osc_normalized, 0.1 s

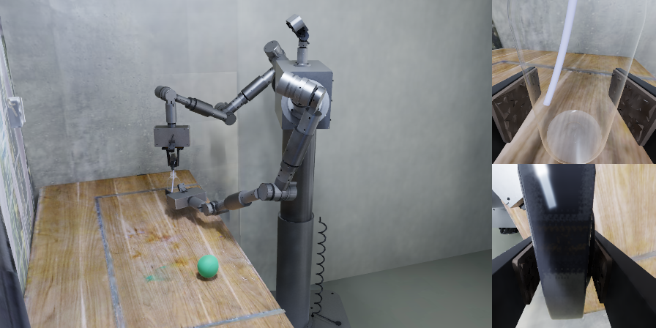R 551 -99 196, 0 0 -100, 100 -1 0, 31. L 556 -95 64, 54 -84 -8, -84 -54 0, 59. Base. Camera 299 1854 899, -3 -94 -34, -100 3 0

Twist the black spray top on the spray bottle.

[-0.008, -0.020, 0.089, 0.000, 0.000, 0.000, 0.49, 0.000, 0.000, 0.000, 0.000, 0.000, 0.000, -0.23, 0.000, 0.000, 0.000]
